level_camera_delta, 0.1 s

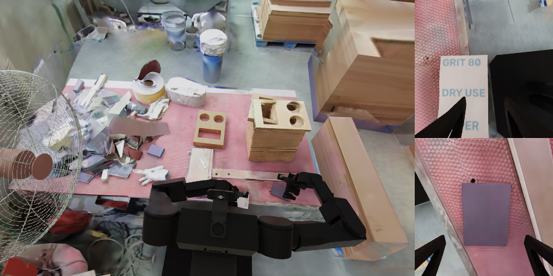R 484 1214 488, -20 98 9, 41 0 91, 95. L 191 1214 414, 50 86 -11, -20 -1 -98, 47. Camera 1282, 2 82 57, 100 -3 0

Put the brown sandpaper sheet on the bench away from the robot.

R507507502500501500501 L502509503502499501501
